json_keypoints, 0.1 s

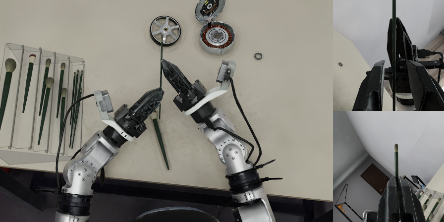R 403 -7 230, 69 58 44, 63 -18 -75, 3. L 360 12 195, 56 -76 33, -66 -16 74, 25. Camera 0 4 849, 44 -1 -90, -7 -100 -2
{"right": {"points": [320.4, -76.7, 177.8, 395.8, -5.1, 238.9, 410.5, -9.4, 221.3]}, "left": {"points": [293.2, 102.9, 155.0, 345.4, 7.9, 211.4, 375.3, 15.3, 177.9]}}

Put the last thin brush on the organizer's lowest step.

{"right": {"points": [320.3, -76.6, 177.6, 396.6, -5.1, 237.3, 409.2, -8.8, 222.3]}, "left": {"points": [294.8, 97.5, 154.2, 354.9, 3.8, 200.0, 368.2, 7.3, 185.5]}}
